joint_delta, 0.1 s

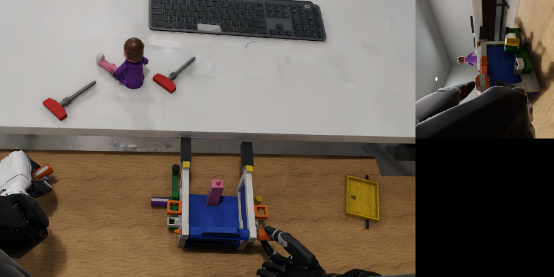R joints -3 -15 35 -15 110 -1 -58, 338 -25 -29, 87 49 0, -1 2 -100, 29, tips -22 90 167, -23 140 175, -27 102 120, -46 104 116, -64 103 111. L joints -56 50 -116 16 -68 6 61, 455 386 -65, 47 -32 -82, 72 68 15, 18, tips -5 94 163, -4 135 174, 7 99 121, 26 105 118, 44 109 116. Camera 8 192 713, 57 -13 -81, -2 -99 14

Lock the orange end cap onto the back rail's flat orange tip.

R496490510493502491500507t500501500i500499500 L516499482448568490583482t500500500m500500500l500500500
